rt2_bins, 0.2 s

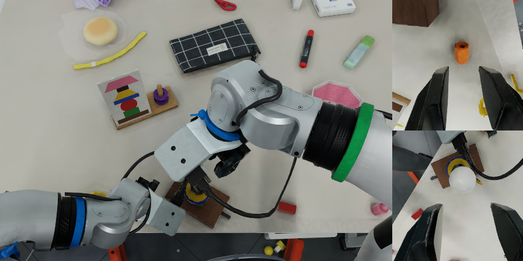R 241 -13 222, -5 16 -98, 88 48 3, 50. L 238 120 50, 24 4 -97, -78 60 -17, 29. Camera 76 32 671, 43 -7 -90, -15 -99 0

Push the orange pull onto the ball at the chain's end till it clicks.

0 133 121 122 152 141 118 194 128 128 128 128 128 129 168
